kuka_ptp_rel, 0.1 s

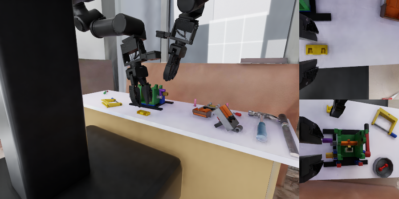R joints -67 -47 102 -116 -34 49 23, 315 -100 145, -2 31 -95, 100 5 -1, 24. L joints -34 16 -92 -104 28 73 0, 149 -70 48, -1 -25 -97, -100 3 1, 42. Camera -368 -459 231, 80 55 -25, 57 -82 0

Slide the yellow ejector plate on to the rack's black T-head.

R: GRIP(24.9)
L: PTP_REL {A1 -0.03, A2 -0.14, A3 -0.16, A4 0.57, A5 -0.02, A6 -0.49, A7 -0.16}
L: GRIP(43.1)
